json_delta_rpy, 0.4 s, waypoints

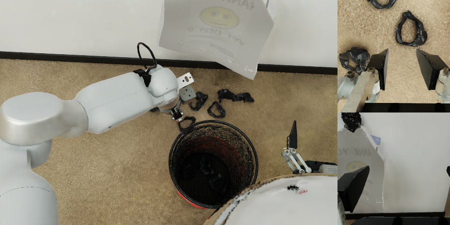R 347 -232 508, 100 -7 5, -7 -100 2, 98. L 509 50 96, 10 -18 -98, -87 -49 0, 40. Camera 115 65 1180, 34 1 -94, 4 -100 0

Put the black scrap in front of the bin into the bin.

{"left": {"position": {"x": 13.1, "y": -18.7, "z": -78.6}, "rotation": {"roll": 0.3, "pitch": -0.2, "yaw": 0.0}, "grip": 0.32}}
